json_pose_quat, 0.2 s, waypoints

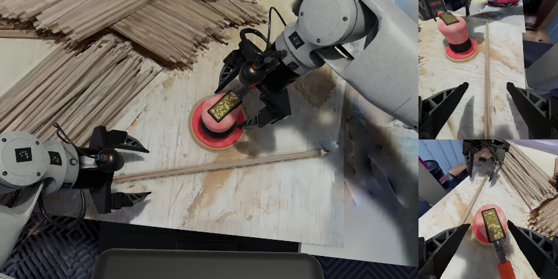R 329 -35 96, -30 55 -78, 88 48 0, 81. L 214 118 53, 9 -65 -76, -99 -16 1, 81. Camera 110 -3 815, 21 1 -98, 3 -100 0
{"right": {"position": [0.329, -0.035, 0.096], "rotation": [0.283, -0.483, -0.811, -0.169], "gripper": 0.081}, "left": {"position": [0.214, 0.118, 0.053], "rotation": [0.231, 0.713, -0.607, 0.262], "gripper": 0.081}}

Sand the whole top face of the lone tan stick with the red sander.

{"right": {"position": [0.291, -0.124, 0.117], "rotation": [0.290, -0.549, -0.754, -0.212], "gripper": 0.082}, "left": {"position": [0.263, 0.077, 0.083], "rotation": [0.255, 0.680, -0.631, 0.274], "gripper": 0.082}}
